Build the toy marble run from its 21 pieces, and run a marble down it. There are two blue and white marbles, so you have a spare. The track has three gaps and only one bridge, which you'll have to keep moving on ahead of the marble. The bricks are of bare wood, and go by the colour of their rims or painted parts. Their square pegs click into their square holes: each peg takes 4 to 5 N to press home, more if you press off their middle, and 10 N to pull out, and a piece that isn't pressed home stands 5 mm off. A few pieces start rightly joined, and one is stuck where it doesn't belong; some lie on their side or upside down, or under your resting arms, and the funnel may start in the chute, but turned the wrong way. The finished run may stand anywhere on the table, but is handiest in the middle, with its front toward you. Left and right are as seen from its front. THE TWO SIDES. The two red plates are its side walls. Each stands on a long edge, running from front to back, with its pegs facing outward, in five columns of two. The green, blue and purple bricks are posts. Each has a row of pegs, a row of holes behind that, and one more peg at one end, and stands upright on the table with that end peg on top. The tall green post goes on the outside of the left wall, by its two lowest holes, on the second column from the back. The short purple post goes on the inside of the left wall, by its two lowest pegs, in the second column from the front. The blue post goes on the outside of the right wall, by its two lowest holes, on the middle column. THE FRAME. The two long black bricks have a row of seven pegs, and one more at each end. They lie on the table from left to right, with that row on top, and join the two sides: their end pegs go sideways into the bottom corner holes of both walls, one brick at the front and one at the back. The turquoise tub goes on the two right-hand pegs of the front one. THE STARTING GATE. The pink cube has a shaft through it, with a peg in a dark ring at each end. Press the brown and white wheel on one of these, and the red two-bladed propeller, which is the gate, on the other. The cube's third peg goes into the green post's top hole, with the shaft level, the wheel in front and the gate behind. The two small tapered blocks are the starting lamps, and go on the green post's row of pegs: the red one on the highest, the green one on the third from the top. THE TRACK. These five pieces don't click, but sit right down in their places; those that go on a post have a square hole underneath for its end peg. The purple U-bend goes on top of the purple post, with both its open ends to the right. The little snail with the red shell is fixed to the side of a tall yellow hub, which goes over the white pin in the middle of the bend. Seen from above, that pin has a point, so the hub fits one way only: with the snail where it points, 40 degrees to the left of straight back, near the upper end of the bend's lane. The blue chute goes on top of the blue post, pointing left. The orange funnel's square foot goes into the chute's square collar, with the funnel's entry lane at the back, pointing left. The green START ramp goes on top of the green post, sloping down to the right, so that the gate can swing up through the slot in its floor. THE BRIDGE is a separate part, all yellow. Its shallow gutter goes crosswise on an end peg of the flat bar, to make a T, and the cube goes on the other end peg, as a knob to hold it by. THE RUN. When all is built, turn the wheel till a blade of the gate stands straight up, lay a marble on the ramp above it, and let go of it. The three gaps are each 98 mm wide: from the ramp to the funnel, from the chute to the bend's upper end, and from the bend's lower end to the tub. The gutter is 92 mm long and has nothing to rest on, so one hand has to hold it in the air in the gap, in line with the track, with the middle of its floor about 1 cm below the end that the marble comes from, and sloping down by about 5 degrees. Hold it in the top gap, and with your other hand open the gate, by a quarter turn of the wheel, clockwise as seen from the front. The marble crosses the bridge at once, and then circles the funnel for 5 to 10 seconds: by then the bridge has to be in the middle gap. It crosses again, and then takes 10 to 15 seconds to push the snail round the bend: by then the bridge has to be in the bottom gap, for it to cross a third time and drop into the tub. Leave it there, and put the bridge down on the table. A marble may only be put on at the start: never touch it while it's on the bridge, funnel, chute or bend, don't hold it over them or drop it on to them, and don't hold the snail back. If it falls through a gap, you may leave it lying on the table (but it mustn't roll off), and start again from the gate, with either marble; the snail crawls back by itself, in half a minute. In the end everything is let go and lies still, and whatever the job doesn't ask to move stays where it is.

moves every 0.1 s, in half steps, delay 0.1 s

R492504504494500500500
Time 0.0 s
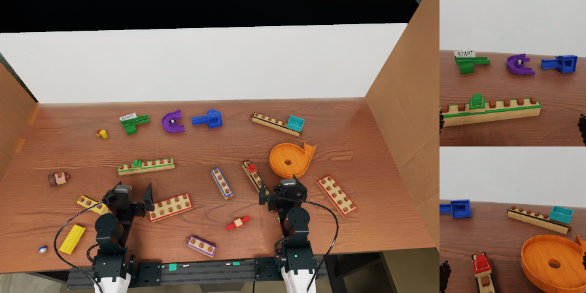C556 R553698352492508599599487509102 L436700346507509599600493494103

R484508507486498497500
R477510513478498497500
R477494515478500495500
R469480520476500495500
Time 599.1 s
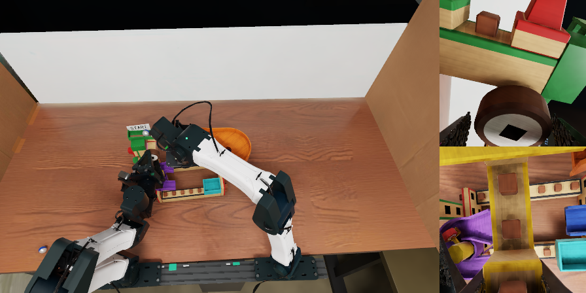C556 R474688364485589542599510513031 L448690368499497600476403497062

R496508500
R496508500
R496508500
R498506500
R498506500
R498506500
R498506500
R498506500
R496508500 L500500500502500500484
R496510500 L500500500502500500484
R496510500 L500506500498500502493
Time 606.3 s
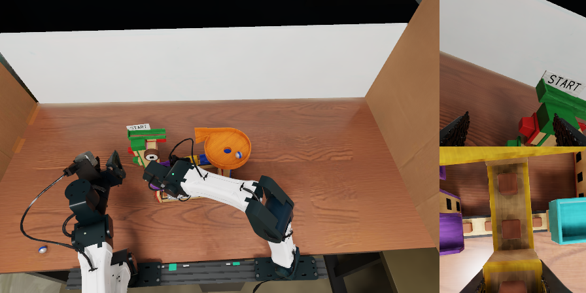C556 R477711349502591542599491514031 L419671356489511599593466514064

R510492499 L506498498
R510492499 L506498498
R510492499 L506498498
R508490498 L506498498
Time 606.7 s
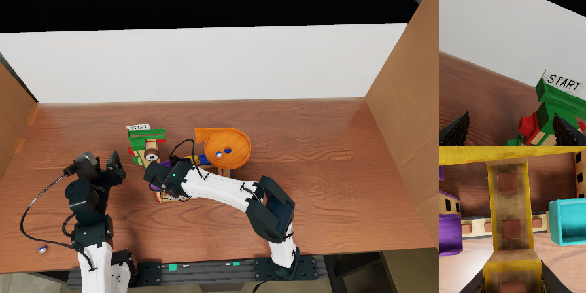C556 R477711349502590543599491514031 L419671356489511599593466514064

R508490498 L506498498
R508490498 L506500498
R508490498 L506498498
R508490498 L506498500
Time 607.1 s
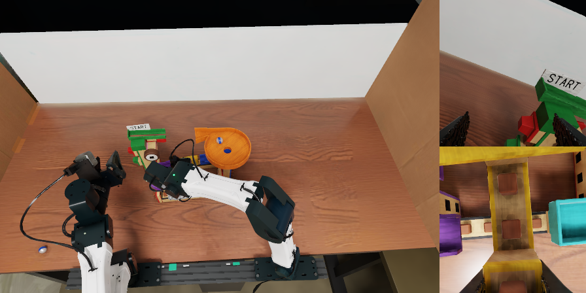C556 R477711349502590543599491514031 L420671356490511599593466514064

R506490498 L504498500
R504490500
R502490500
R500494500
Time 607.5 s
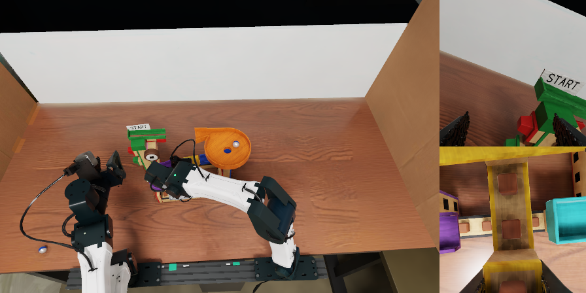C556 R478711348502590543599491514031 L420671356490511599593466513064

hold
hold
hold
hold
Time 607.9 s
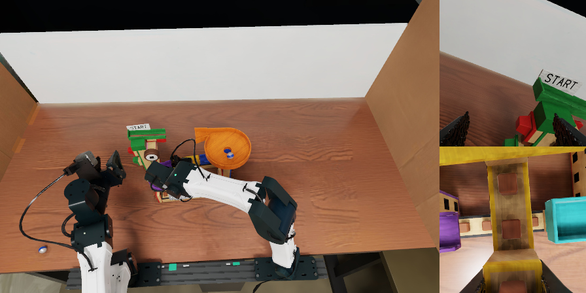C556 R478710348502590543599491514031 L420671356491511599593466512064

hold
hold
hold
hold
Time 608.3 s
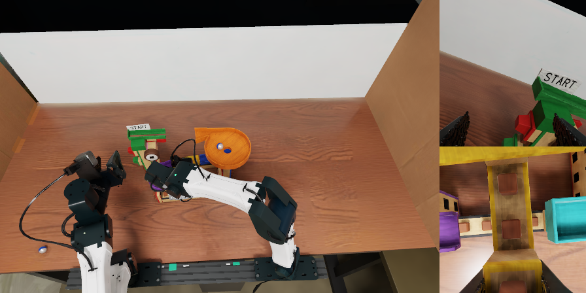C556 R478710348502590543599491514031 L420671356491511599593466512064

hold
hold
hold
hold
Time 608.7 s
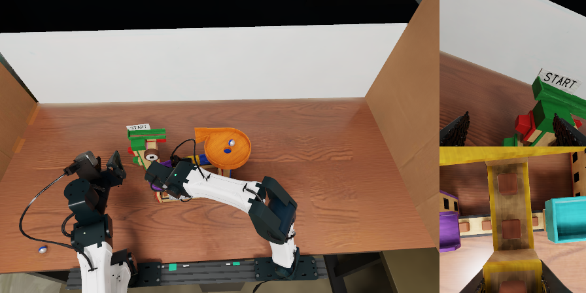C556 R478710348502590543599491514031 L420671356491511599593466512064

hold
hold
hold
hold
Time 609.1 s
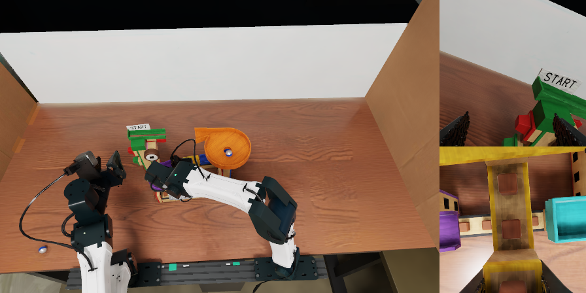C556 R478710348502590543599491514031 L420671356491511599593466512064

hold
hold
hold
hold
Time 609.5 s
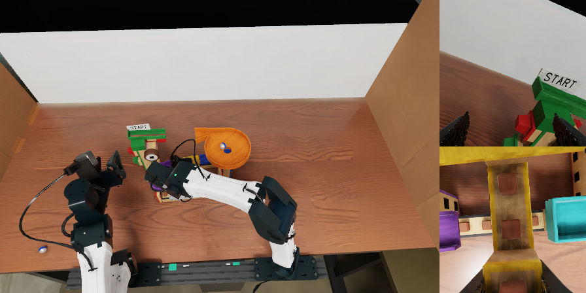C556 R478710348502590543599491514031 L420671356491511599593466512064

hold
hold
hold
hold
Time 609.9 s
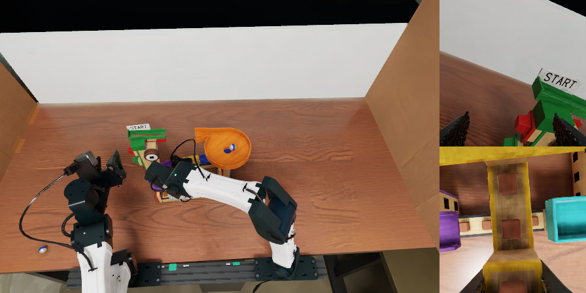C556 R478710348502590543599491514031 L420671356491511599593466512064

hold
hold
hold
hold
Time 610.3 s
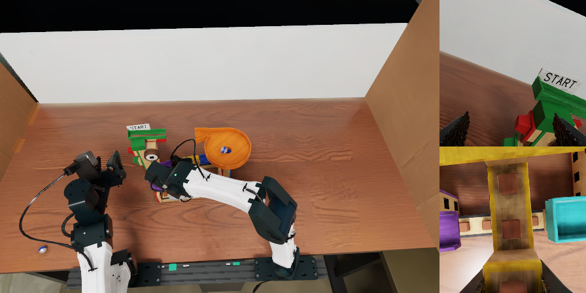C556 R478710348502590543599491514031 L420671356491511599593466512064

hold
hold
hold
hold
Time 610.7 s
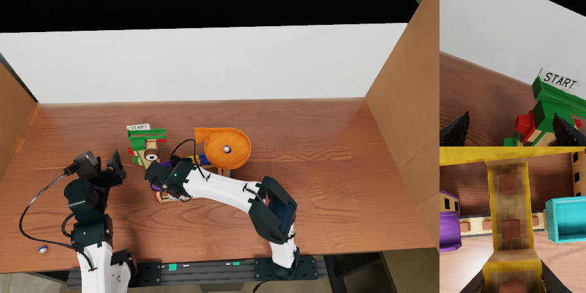C556 R478710348502590543599492514031 L420671356491511599593466512064

hold
hold
hold
hold
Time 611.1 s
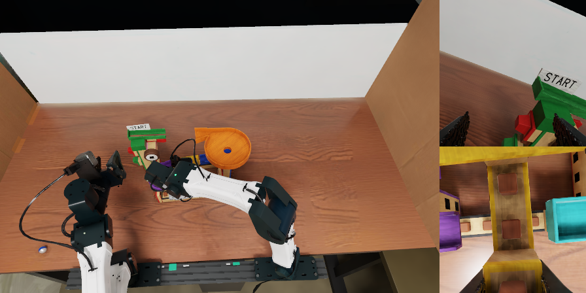C556 R478710348502590543599492514031 L420671356491511599593466512064

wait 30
R500498500497500510490
R500496498497500520490
R503496488494500528490
R517506477491500525490
R520518461489500517490
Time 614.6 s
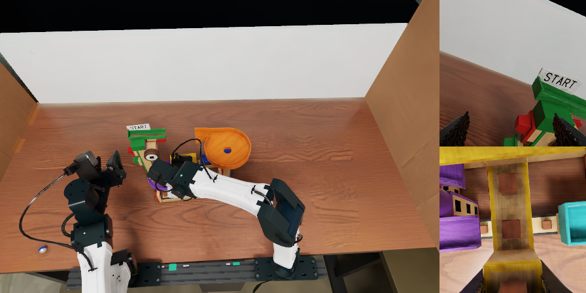C556 R476707349490589545599505514031 L420671356491511599593466512064

R521526447487500511490
R524538435490500503490
R524546427492500500490
R517540443492500498490
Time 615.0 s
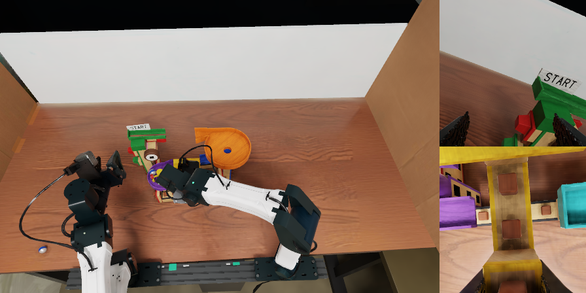C556 R479708342483589543598512514031 L420671356491511599593466512064

R518544457494502494490
R520548467496504494490
R522548469496502494490
R519546477498504494490
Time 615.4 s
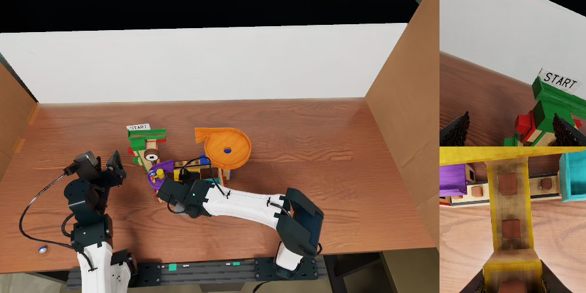C556 R480712336484590540598511514031 L420671356491511599593466512064

R515542485
R515540487
R517542489500502494490
R515542491498502494490
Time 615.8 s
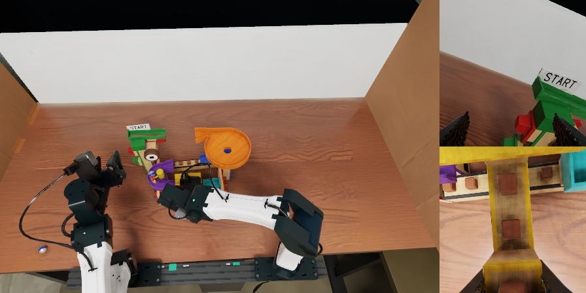C556 R480715334484590541598512514031 L420671356491511599593466512064

R513542491498500494490
R515538491498500492490
R515540489499500490490
R513542491499500490490
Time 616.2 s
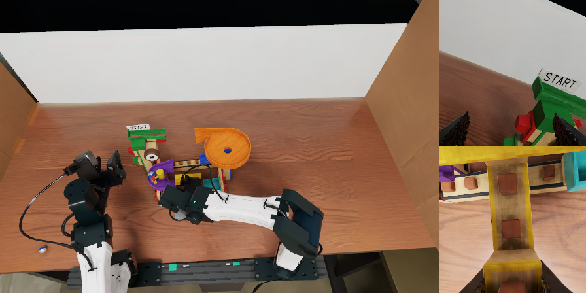C556 R479717334482589541598513513031 L420671356491511599593466512064

R513544491497500490490
R515546491497502490490
R517544491497502488490
R517542491497502488490
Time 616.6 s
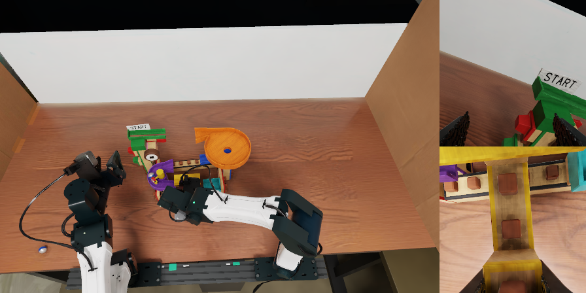C556 R479717334482589542598514514031 L420671356491511599593466512064

R517540491497500490490
R517540489497500490490
R517538489497500490490
R517538489497500490490
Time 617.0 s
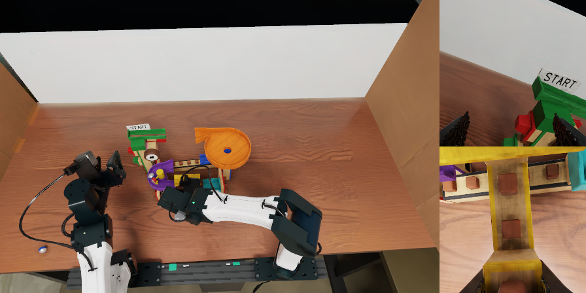C556 R479718334482589541598514513031 L420671356491511599593466512064

R517538491497500490490
R517538489497500490490
R517538491497500490490
R517538491497500490490
